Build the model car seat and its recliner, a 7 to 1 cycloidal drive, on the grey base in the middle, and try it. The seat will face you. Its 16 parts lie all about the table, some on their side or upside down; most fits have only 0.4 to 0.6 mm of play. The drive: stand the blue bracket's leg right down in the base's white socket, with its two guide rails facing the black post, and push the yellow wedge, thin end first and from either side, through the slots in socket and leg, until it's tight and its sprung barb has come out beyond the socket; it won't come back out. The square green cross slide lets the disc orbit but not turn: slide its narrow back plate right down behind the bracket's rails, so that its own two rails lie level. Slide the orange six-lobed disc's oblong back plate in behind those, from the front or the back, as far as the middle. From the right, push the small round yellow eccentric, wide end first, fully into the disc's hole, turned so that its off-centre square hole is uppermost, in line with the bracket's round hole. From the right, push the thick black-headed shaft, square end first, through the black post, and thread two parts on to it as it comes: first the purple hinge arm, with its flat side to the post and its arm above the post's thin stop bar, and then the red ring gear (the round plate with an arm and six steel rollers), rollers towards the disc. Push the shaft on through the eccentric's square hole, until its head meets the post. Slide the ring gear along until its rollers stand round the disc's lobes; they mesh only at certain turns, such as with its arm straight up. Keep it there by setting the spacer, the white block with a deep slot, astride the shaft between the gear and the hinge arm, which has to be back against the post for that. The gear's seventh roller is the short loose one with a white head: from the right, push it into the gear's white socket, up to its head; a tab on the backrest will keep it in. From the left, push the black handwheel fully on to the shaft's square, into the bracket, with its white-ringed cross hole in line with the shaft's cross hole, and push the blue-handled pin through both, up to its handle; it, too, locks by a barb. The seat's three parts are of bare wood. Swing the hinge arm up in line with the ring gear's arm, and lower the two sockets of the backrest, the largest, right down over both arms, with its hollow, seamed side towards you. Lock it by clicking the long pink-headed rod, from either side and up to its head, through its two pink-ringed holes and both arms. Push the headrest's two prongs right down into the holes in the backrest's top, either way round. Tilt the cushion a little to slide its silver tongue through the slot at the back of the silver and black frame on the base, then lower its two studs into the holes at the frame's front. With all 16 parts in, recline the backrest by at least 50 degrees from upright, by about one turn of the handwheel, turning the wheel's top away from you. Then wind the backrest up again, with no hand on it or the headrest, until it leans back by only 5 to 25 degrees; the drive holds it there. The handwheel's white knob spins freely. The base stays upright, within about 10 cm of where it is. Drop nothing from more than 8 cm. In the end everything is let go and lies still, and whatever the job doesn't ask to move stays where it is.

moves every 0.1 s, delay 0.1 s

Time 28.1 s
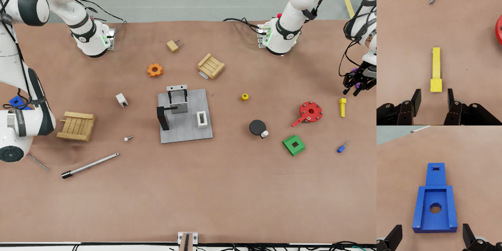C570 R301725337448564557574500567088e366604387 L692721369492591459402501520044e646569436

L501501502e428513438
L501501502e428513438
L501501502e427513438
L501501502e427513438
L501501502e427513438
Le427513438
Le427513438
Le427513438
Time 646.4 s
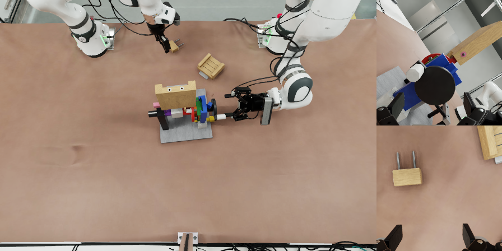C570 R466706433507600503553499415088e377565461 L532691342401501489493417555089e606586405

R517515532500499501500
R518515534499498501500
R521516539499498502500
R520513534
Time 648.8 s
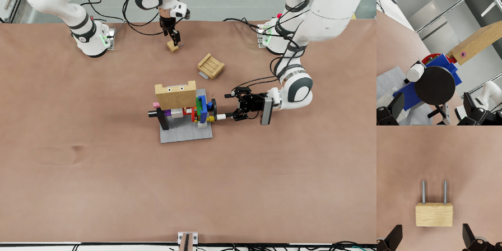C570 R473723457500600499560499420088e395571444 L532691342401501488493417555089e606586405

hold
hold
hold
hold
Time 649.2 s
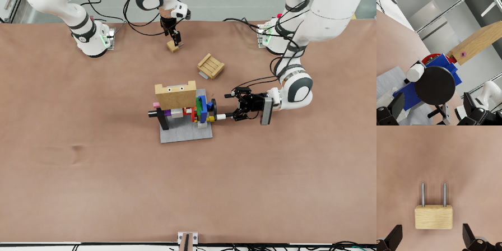C570 R474723457500600499560499420088e396572443 L532691342401501488493417555089e606586405

hold
R499507500500501500500
R498515500
R498522501
R498525502
R499520503
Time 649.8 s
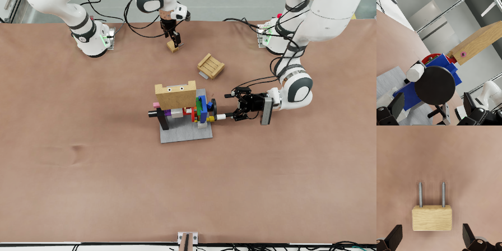C570 R474726456501600498560498420088e398573442 L532691342401501488493417555089e606586405

R501516503
R502512502
R502510501
R502509500
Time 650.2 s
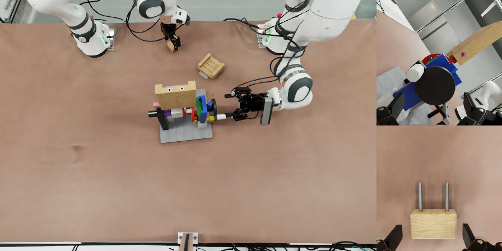C570 R473732457500600499560499420088e402576439 L532691342401501488493417555089e606586405

R502509500
R502509500
R502507501
R501506501
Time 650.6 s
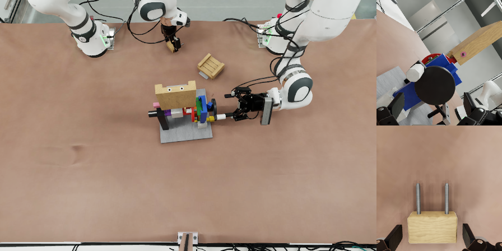C570 R473734457500600499560499420088e404578438 L532691342401501488493417555089e606586405

R502503501
R502501501
R502500500
hold
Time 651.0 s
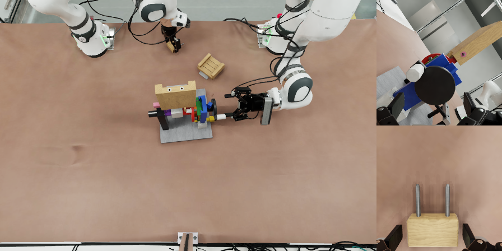C570 R473736457500600499559499420088e405579438 L532691342401501488493417555089e606586405

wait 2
R500500500500501500460
R500500500500501500460
R500500500500500500460
R500500500500500500460
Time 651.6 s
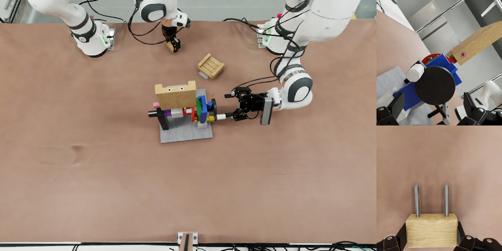C570 R474736457500600499559499419069e405579438 L532691342401501488493417555089e606586405

R500500500500500500460
R500500500500500500460
R500500500500500500460
hold
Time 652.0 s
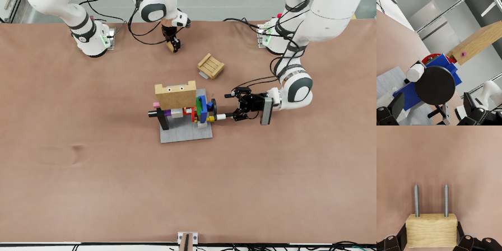C570 R474735457500600499559499419068e405578438 L532691342401501488493417555089e606586405

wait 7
R500482498
R500463495498499501490
R501447478492495504490
R500434458485492507490
R498429442479490508490
R497429438478489509490
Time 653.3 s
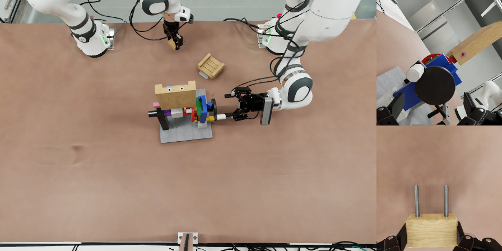C570 R477725451498600493563496422068e400575440 L532691342401501488493417555089e606586405

R495432438478488510490
R496435438478488511490
R497437437478487511490
R498439436478487511490
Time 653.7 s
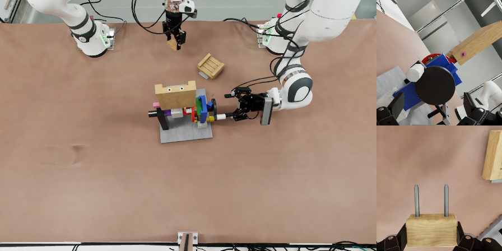C570 R479707433491595470572485432068e392570447 L532691342401501488493417555089e606586405

R498440436479487511490
R498439435479488511490
R498438436479488511490
R498437436478488511490
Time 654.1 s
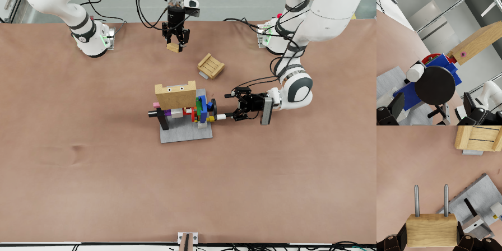C570 R481692414489585449581478445068e390569449 L532691342401501488493417555089e606586405

R497437438478488512490
R497437439479488512490
R496437439479488512490
R496436439479488512490
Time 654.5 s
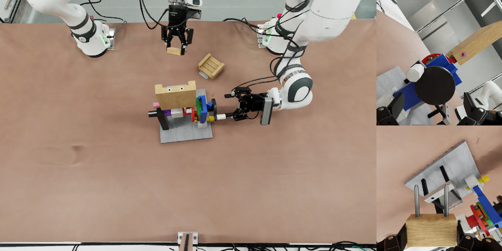C570 R484676395489571430589475461068e389568449 L532691342401501488493417555089e606586405

R495436439479489513490
R495436441479489513490
R495436442479489513490
R495436442479489513490
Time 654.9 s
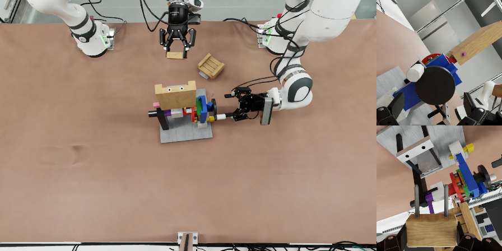C570 R487660376494553416595477478068e387568448 L532691342401501488493417555089e606586405

R495436442479490513490
R495436442479490513490
R496437443479490512490
R497438444480490512490
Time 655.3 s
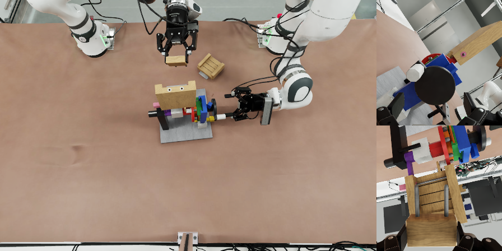C570 R489643357500532405598483494068e386568447 L532691342401501488493417555089e606586405

R498439444480489512490
R498439444480489513490
R497452453484492511490
R496466464489495509490
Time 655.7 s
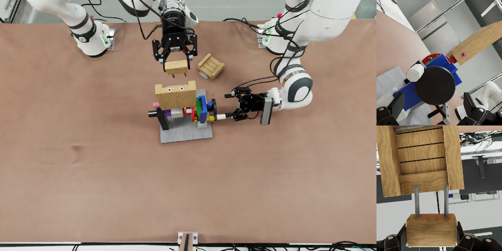C570 R491627339510511401599492509068e385568444 L532691342401501488493417555089e606586405

R498477474493497507490
R500484481495498506490
R501489486496499505490
R500497490498499504490
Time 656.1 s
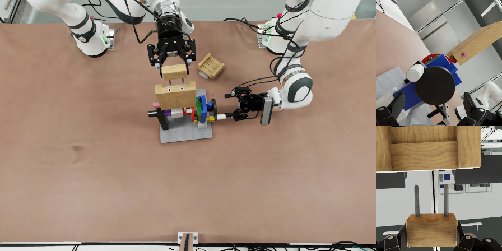C570 R490621331513503401599497513068e384568443 L532691342401501488493417555089e606586405

R500502493499500504490
R499505494500500503490
R498506495
R498506496
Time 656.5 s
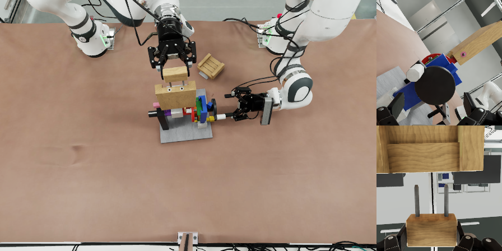C570 R491622330514503401599499514068e385568442 L532691342401501488493417555089e606586405

R497506496
R496503496
R496500497
R495497497
